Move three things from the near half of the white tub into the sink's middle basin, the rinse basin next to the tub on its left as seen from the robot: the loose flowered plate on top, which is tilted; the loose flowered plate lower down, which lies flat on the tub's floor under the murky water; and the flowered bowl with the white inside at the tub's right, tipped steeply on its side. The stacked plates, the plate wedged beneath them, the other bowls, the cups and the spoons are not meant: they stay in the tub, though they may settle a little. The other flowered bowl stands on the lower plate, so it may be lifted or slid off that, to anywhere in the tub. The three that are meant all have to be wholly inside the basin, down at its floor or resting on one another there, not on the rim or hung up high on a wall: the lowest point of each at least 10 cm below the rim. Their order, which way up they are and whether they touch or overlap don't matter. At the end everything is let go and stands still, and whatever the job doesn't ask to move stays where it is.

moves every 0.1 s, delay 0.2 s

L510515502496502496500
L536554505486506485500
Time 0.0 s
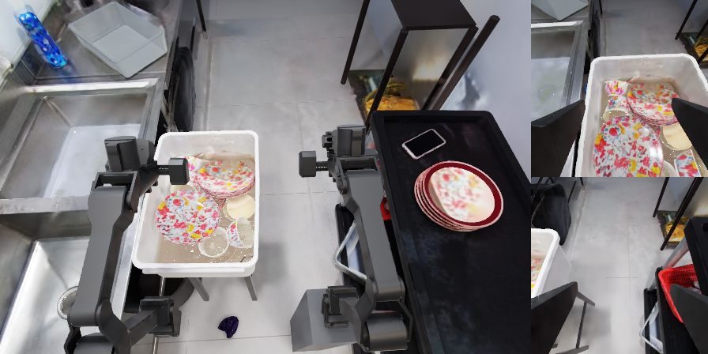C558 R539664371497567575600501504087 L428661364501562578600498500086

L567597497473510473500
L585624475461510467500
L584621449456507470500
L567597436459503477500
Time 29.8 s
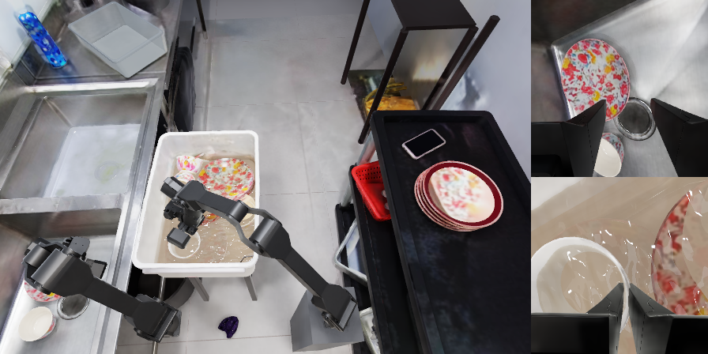C558 R431738347472596492539520590001 L338747321460589522590543492044

R520452527507500508500 L525458518503491496500
R524458530508501507500 L529459517503491497500
R526460531509501507500 L532459517503492498500
R527461532509500507500 L534460516502493500500
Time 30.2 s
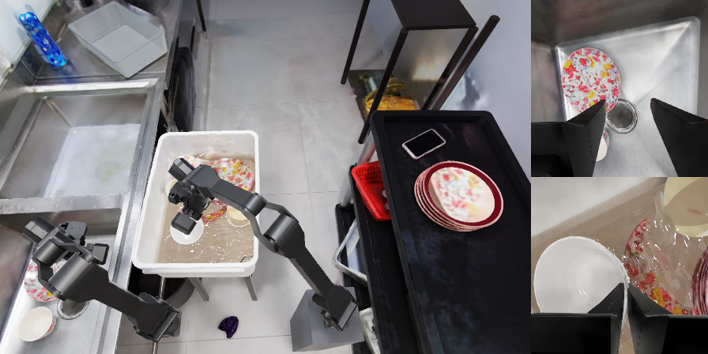C558 R438719357462593501538515591001 L349731327465592520594535505044

R527462534509500507500 L536461517502494502500
R527463535510501506500 L538462516503496503500
R528464535511501505500 L539462516504497504500
R528465535512501504500 L541462515504498505500
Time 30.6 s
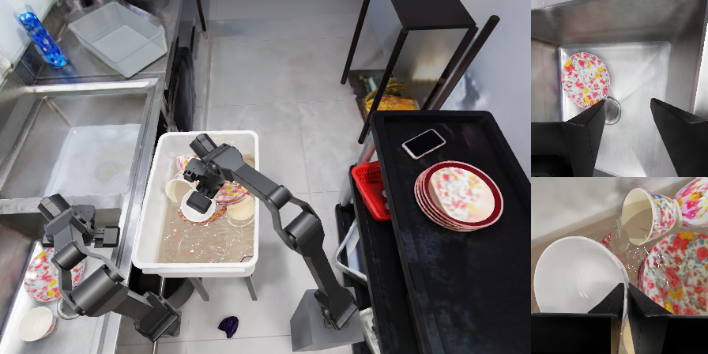C558 R450703370454588513538506592001 L363716333463591519593535514044

R528465536512501504500 L543462515505499505500
R529466537512501504500 L544463515506501505500
R529465537512501503500 L545463515507502506500
R529466537513500502500 L546464515509504506500
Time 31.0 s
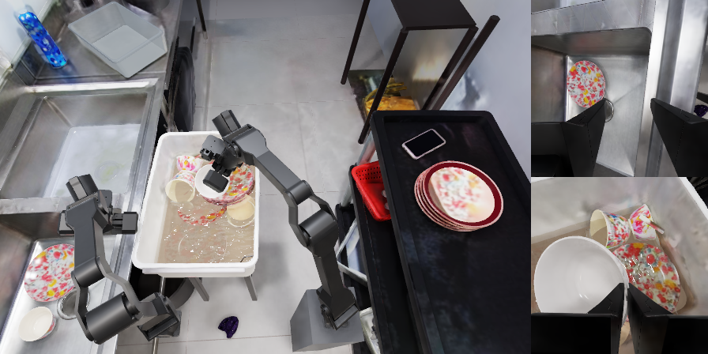C558 R461690384450582527539493592001 L381702338457587523590540517044

R530466537513500501500 L547464515510505506500
R518481522508500501500 L528478509507503503500
R506493508 L509491504503501501500
R499502500 L499498500
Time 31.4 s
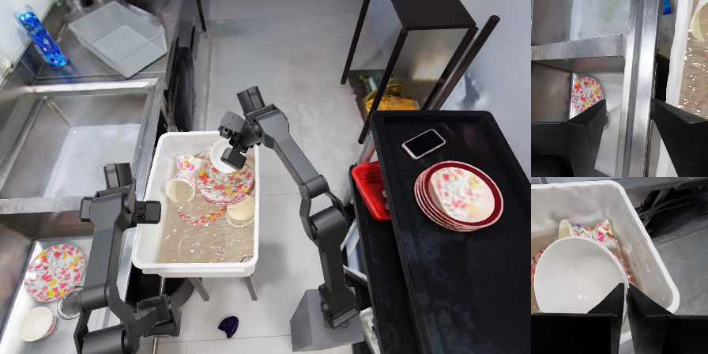C558 R473677397449576540539479589001 L397690342453581535588544517044

L501498501
L500498501
L500498501
hold
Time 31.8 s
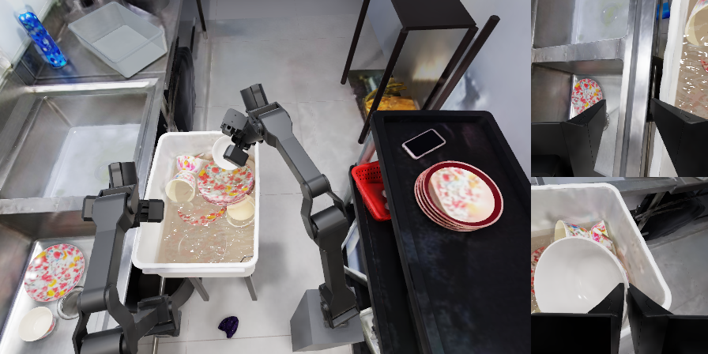C558 R472678396448576540539479590001 L397690342453581535588544517044

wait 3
L506505504500501498500
L526521513498506493500
L553542521495512487500
L577560519492516482500
L592568507489517479500
L598571489485517479500
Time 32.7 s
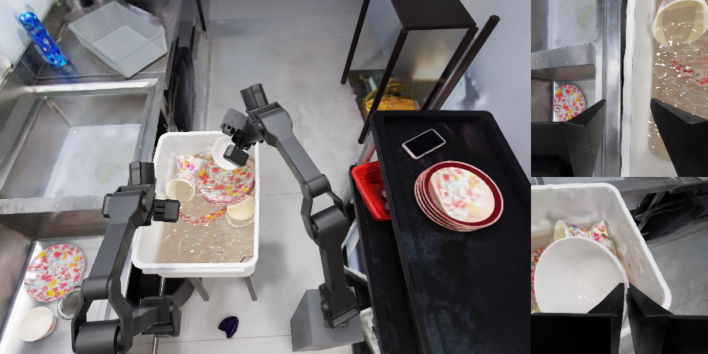C558 R472678396448576540539479590001 L415704347470589535595531502044

L592566472482515482500
L576556460482513487500
L555542460485509491500
L532526472490505495500
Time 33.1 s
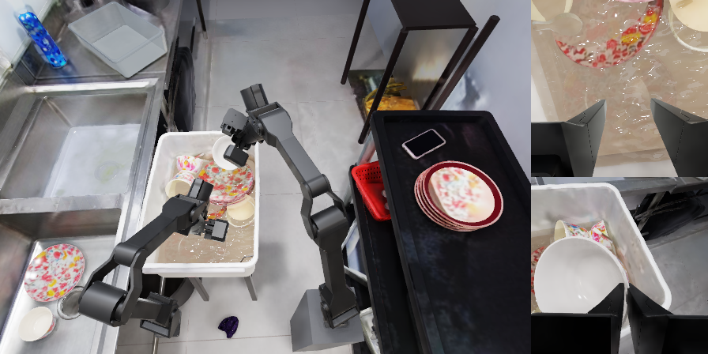C558 R472678396448576540539479590001 L450729336498599515597506477044

L512510488496502498500
L502502497
hold
hold
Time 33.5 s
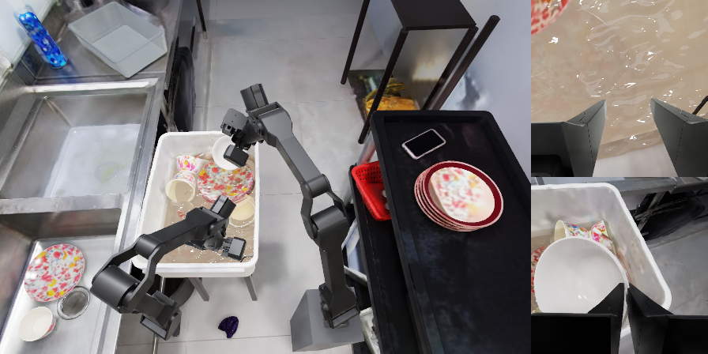C558 R472678396448576540539479590001 L458735329502600507596500473044

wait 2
L500509501499500501500
L500528504498501502500
L498544503497502502500
L498539500497503502500
L498519499
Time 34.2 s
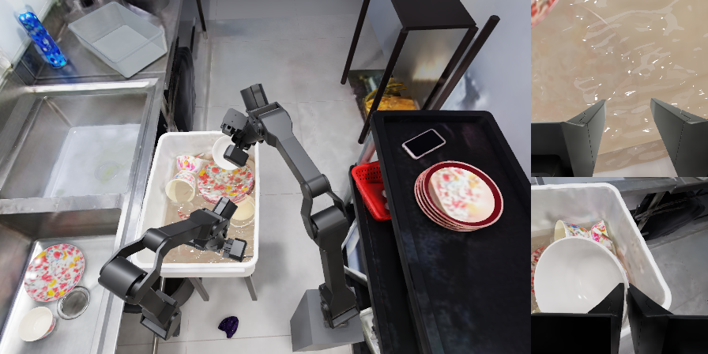C558 R472678396448576540539479590001 L457744330500600505596501472044

L500504500
hold
hold
hold
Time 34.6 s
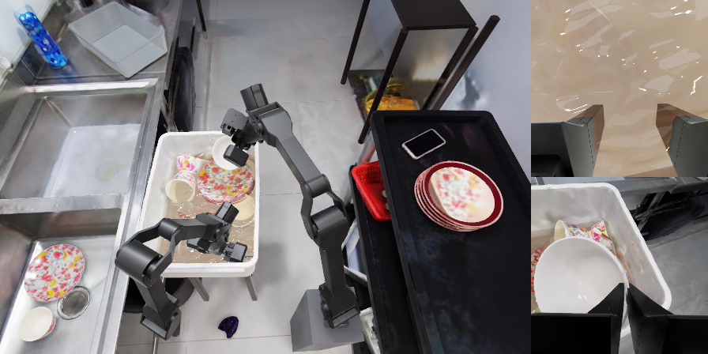C558 R472678396448576540539479590001 L457749329499600503595501470044

L500500500500499500460
L501499499501499500460
L502493499500500500467
L503487497499500499468
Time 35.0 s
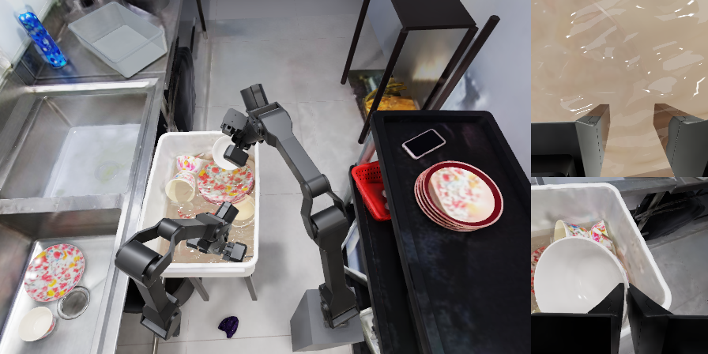C558 R472678396448576540539479590001 L457749330498600505595503470032

L505477498500500499470
L506472497500500499473
L505469501500499499476
L502470504499499499480
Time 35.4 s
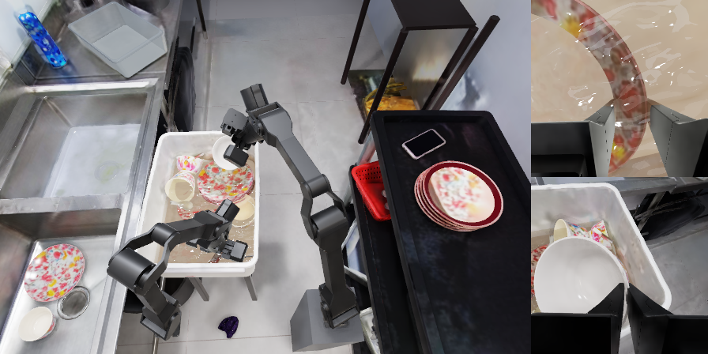C558 R472678396448576540539479590001 L458741330498600506595503470020

L504469504498495497483
L506468503497492494485
L516466502499496493487
L526464502501501494488
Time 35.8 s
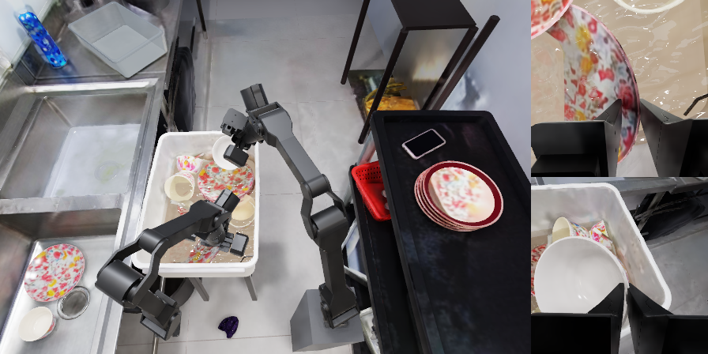C558 R472678396448576540539479590001 L460729331501600503597500475012

L524458506506499501489
L516453512510494506490
L503450510511497509492
L494450506510501510495
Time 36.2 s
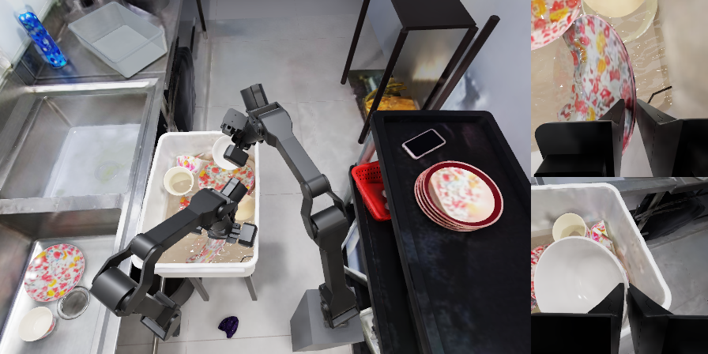C558 R472678396448576540539479590001 L468713333502600509598501478005

L486458498506508510500
L482465494504513510500
L480470494503516508500
L479471496503516508500
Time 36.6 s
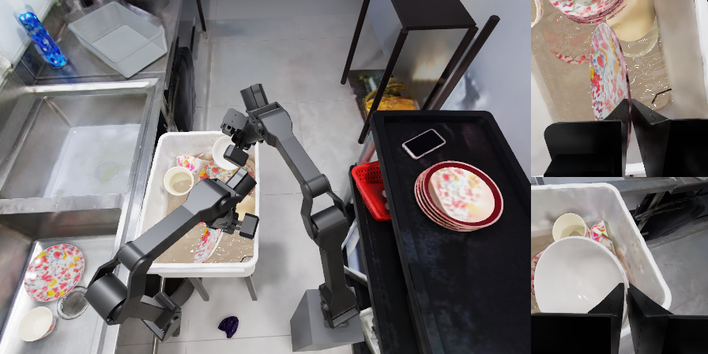C558 R472678396448576540539479590001 L464696334491598520594515470001

L475469503504516507499
L471467508506516507499
L467467514508515507499
L465467518509514508499
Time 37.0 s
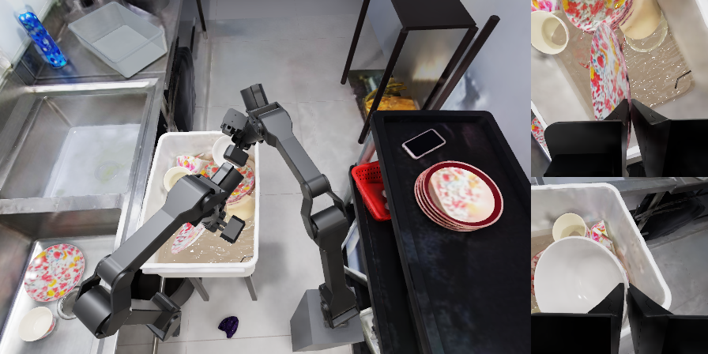C558 R472678396448576540539479590001 L455684335488595528583525451001

L464467522509512508499
L465467523510512509499
L471473521509510509499
L476477518508508509499
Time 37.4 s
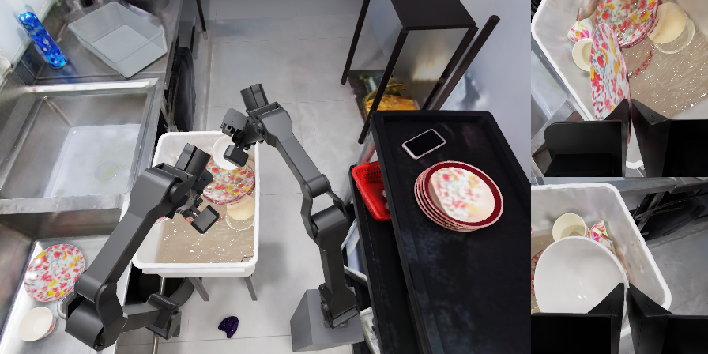C558 R472678396448576540539479590001 L441671344485589543570540441001

L487488509504504505499
L495495503
hold
hold
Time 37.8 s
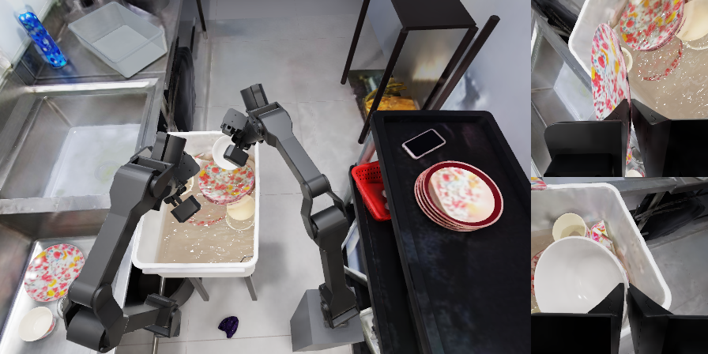C558 R472678396448576540539479590001 L435666349482585550562549439001

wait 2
L498501502501499500499
L490505508501496500499
L479511516501493501499
L465516523501490503499
L452521526501488504499
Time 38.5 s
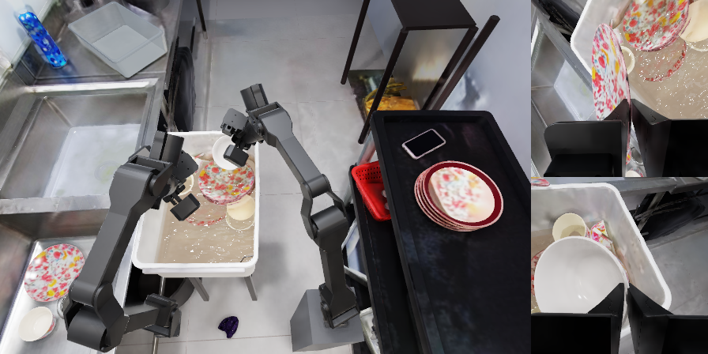C558 R472678396448576540539479590001 L431668352480584550566550443001

L439526525501485505499
L427530521502483506499
L416534512501482507499
L408537501500481507499
